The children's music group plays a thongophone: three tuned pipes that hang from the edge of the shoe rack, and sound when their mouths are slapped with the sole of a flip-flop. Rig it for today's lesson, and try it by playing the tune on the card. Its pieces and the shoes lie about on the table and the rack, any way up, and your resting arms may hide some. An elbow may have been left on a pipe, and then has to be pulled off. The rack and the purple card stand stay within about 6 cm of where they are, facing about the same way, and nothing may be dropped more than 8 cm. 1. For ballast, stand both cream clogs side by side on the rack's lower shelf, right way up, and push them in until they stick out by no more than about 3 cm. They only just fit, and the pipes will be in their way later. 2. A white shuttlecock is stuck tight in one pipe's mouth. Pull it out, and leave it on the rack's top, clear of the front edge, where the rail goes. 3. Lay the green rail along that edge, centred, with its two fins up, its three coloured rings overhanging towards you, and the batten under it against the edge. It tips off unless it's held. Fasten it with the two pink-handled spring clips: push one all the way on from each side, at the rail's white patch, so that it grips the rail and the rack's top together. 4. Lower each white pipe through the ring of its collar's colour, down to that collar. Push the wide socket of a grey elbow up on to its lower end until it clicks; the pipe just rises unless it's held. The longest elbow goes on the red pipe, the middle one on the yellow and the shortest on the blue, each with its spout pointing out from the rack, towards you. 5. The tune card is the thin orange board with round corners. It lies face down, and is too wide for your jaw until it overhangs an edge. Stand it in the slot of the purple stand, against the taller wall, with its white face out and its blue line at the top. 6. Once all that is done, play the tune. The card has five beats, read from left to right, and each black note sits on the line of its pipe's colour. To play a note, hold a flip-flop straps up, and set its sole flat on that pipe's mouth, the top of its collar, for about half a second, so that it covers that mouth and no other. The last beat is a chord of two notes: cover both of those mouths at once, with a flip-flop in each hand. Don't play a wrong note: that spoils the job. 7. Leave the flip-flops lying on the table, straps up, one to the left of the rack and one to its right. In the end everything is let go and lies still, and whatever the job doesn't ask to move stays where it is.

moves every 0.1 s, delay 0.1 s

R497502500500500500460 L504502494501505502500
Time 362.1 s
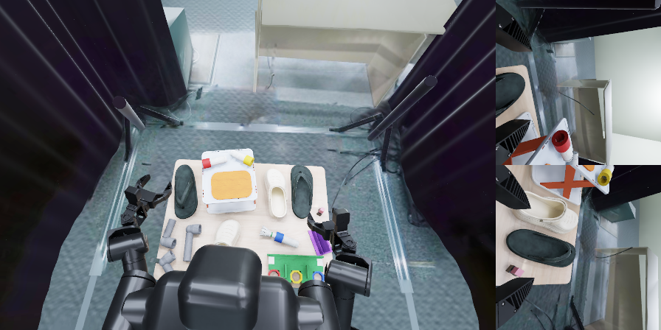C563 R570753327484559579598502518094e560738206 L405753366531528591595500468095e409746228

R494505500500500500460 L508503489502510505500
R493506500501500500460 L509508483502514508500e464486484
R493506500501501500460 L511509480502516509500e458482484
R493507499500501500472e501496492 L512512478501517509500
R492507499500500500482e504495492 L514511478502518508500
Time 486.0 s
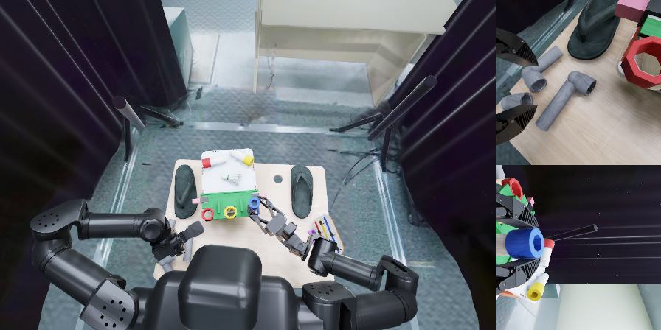C563 R500738331431497572572499569043e606703249 L422776299487597522551525418060e362679286

R499505498 L485518480501495502500
R499506498 L483522473500494502500
R499505498 L489514481499496501500
R499505499 L491511484499496501500
R499505499 L492511488501496501500
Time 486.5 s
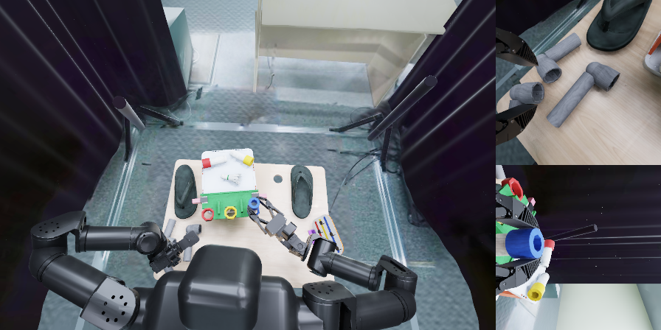C563 R500738331431497572572499569043e605704249 L416784291483596522557528423060e358684280

R499506499 L491511485499497501500
R500506498 L493508488499498501500
R500506498 L495507491
R500506499 L495506492500498500500
R500506499 L496505493
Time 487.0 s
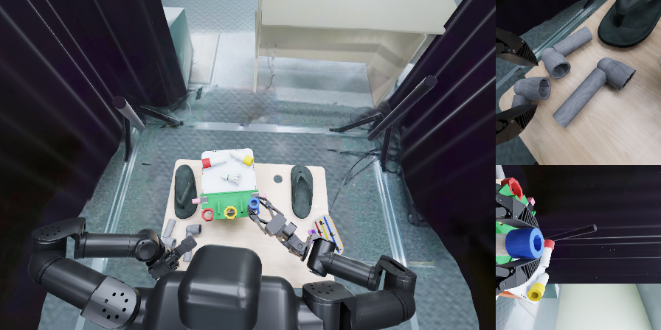C563 R500739331431496572572499570043e605704249 L413789286481596522560529425060e357686276

R500506499 L496504494500498501500
R500507499 L497504495
R500507499 L496504495
R500506498 L497503496500499500500
R500506498 L498502497
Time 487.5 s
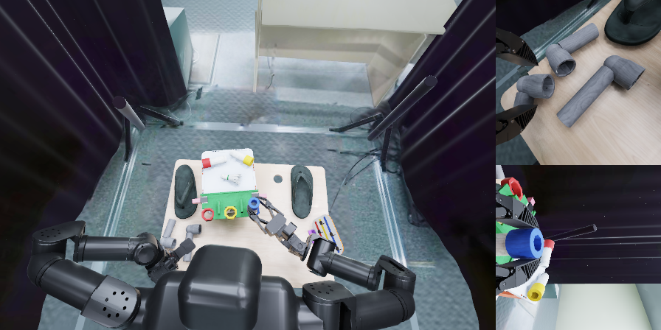C563 R500739331431497572572499570043e605705249 L411791284480595522561530427060e357687275

hold
hold
hold
R499511499500500499490 L498510503
R499521500 L497520506
R500526500 L496522505
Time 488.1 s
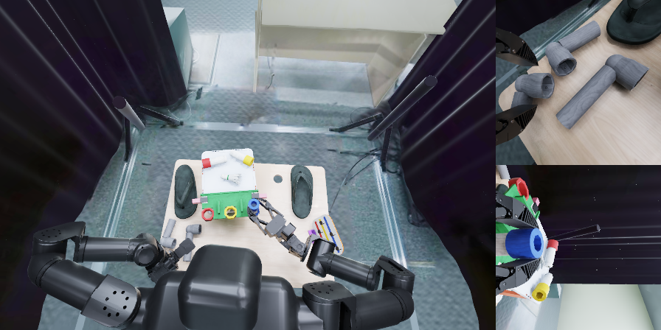C563 R500743331430498572572498569043e604706249 L411794285480595522562530427060e357688275

R500525500 L496518503
R500524499 L496516502
R499522499 L497515503
R499518499 L498509501
R499513500 L499503500
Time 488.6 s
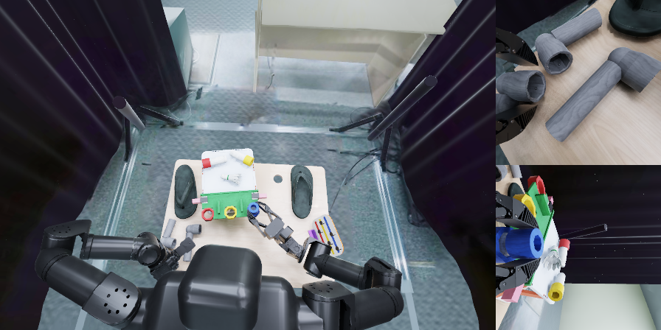C563 R500755331431498572572498569043e600713250 L409802287479595522562530427060e359690278

R500506500 L500500499500500500460
L500500500500500500460
L500500500500500500460
L500500500500500500460
L500500500500500500460
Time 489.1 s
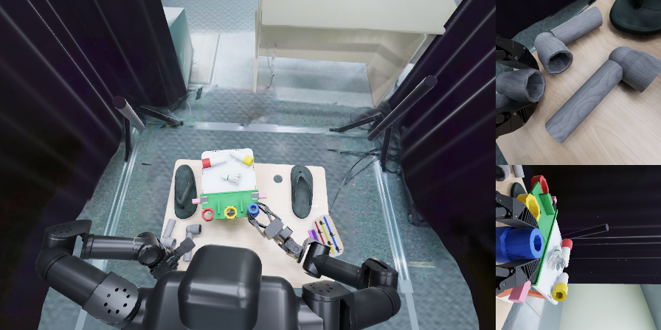C563 R500757331431498572572499569043e599714251 L409803287479595522562530427046e359690278

L500500500500500500460
L501491500
L501484500
L501483501
L501485502
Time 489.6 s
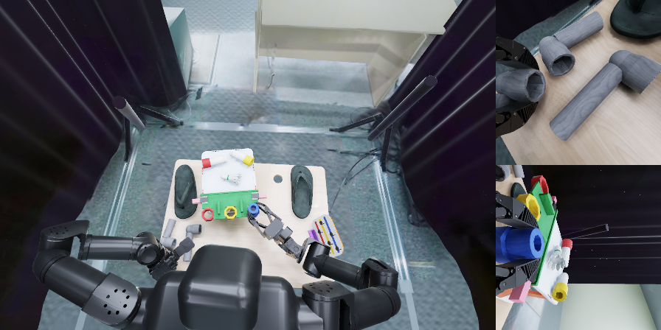C563 R500757331431498572572499569043e599714251 L409799286479595521562530427046e358689277

L501487501
L502489501
L502491500
L501492500
L501492500
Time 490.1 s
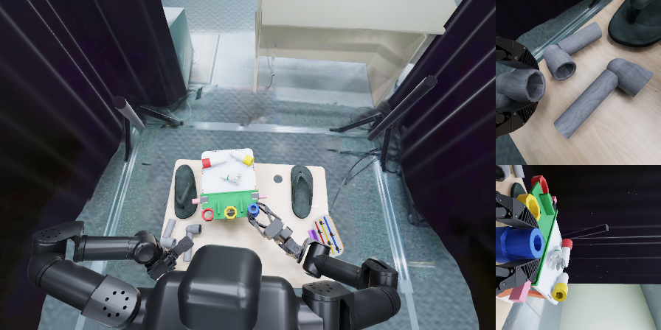C563 R500757331431498572572499569043e599714251 L409794286479595521562530427046e356687274

L501492501
L501493501
L501496501
L501498500
hold
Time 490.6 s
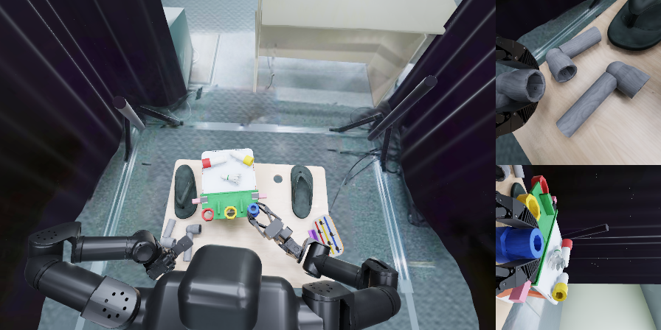C563 R500757331431498572572499569043e599714251 L409792286479595522562530427046e356686273

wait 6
L512494501504500496490
L524489501507500492490
L532487500509500489490
L534487502509500488490
L527490500507500491490
L528493502507500491490
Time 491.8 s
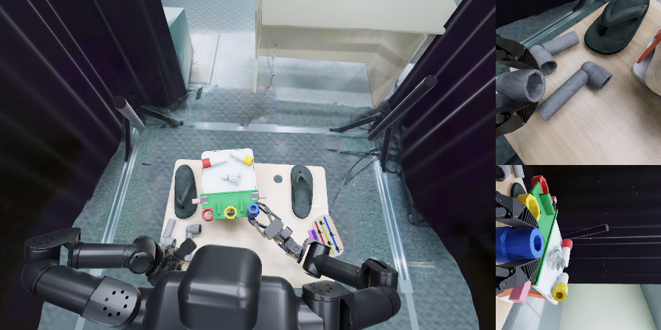C563 R500757331431498572572499569043e599714251 L421786289493593535566531432046e354687270

L533495506508500489490
L528496504506501490490
L527499506506501491490e504511502
L531501511508500490490
L529502511508500490490
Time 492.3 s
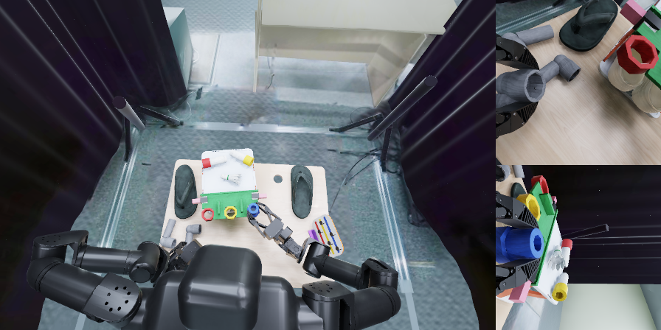C563 R500757331431498572572499569043e599714251 L436783294509587549571528436046e356690271

L527504512507500491490
L529505515507500490490
L528505515507500491490
L528505515508500491490
L531505517509500490490
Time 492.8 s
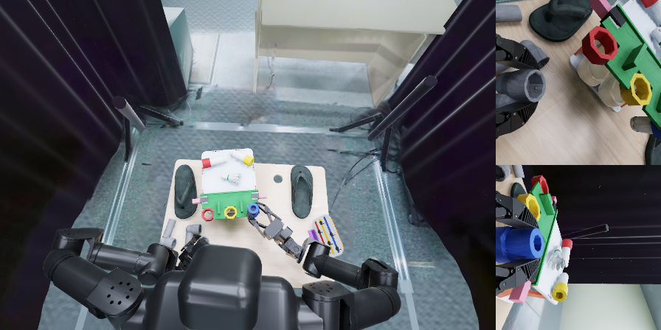C563 R500757331431498572572499569043e599714251 L451784302523576561576525440047e361698277

L528505515507500491490
L528505515507500491490e513522502
L530504517509501490490e514524500
L528506515508500490490
L528506515507500490490
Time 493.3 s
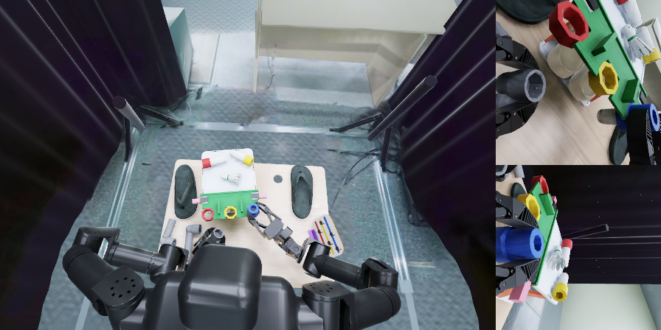C563 R500757331431498572572499569043e599714251 L466785311536560571579521443047e369709280

L530505516508500490490
L528504516508500491490
L529505516508500491490
L531505517509500490490
L529504516508500491490e523525494
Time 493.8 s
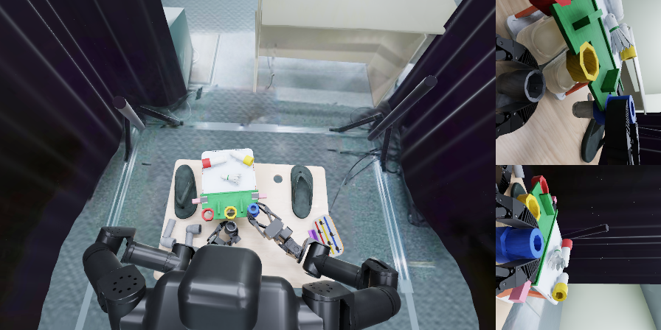C563 R500757331431498572572499569043e599714251 L481786320545542579583515446047e380720283

L528505516508500491490e523524492
L528504516508500490490
L527505514507500491490
L515504509504500495490
L512503507504500496490
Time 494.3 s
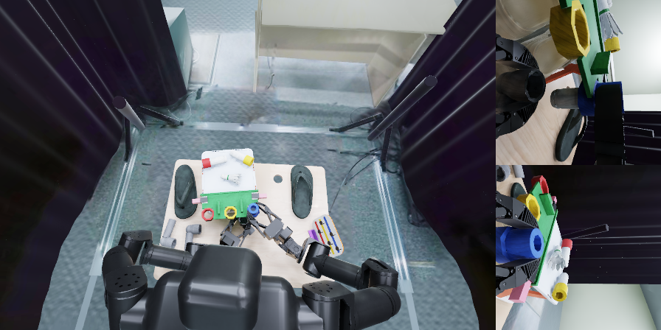C563 R500757331431498572572499569043e599714251 L495787328550523583584509447047e392731281

L513502508505500495490
L515502507504500496490
L511502506503500497490
L510501504503500497490
L508501503502500497490
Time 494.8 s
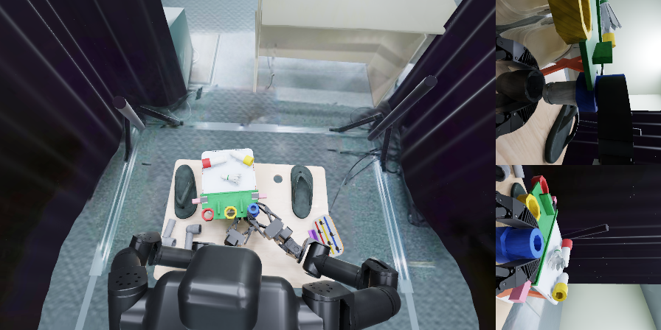C563 R500757331431498572572499569043e599714251 L501788331551514585585507448047e400735280

L507501502502501497490
L507501503502501498490
L507501503502500498490
L507500502e507506493
L504501500e503504494
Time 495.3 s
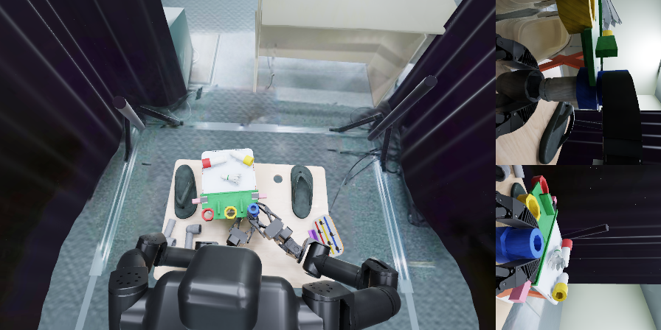C563 R500757331431498572572499569043e599714251 L504788333552509585585505447047e404737279

hold
hold
hold
L502498498
L502496497499500498490
L502495497498500498490
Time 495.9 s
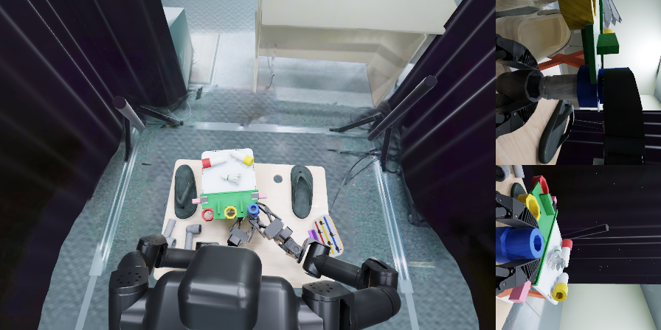C563 R500757331431498572572499569043e599714251 L504788333552509585585504448047e405738277

L502495497498500498490
L501494498
L500493500
L499492501
L499492500
